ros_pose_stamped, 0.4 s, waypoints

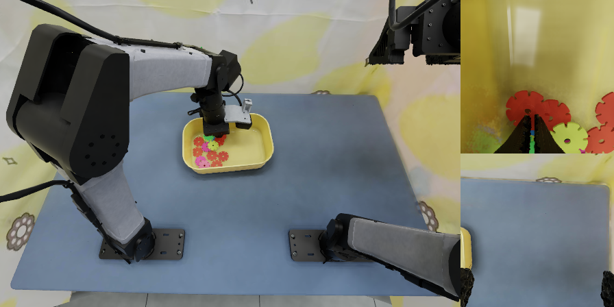R 277 -274 308, 50 0 -87, -1 -100 -1, 94. L 302 52 24, -2 -6 -100, -99 -11 2, 6. Camera -13 7 538, 44 2 -90, 1 -100 -2
right_pose: {position: {x: 0.2774, y: -0.2741, z: 0.3078}, orientation: {x: -0.966, y: 0.005, z: -0.257, w: 0.004}}
right_gripper: {position: 0.0940}
left_pose: {position: {x: 0.3017, y: 0.0523, z: 0.0236}, orientation: {x: 0.746, y: -0.665, z: 0.013, w: 0.028}}
left_gripper: {position: 0.0059}

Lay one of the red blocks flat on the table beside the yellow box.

left_pose: {position: {x: 0.2903, y: 0.0412, z: 0.0110}, orientation: {x: 0.749, y: -0.661, z: 0.002, w: 0.040}}
left_gripper: {position: 0.0054}
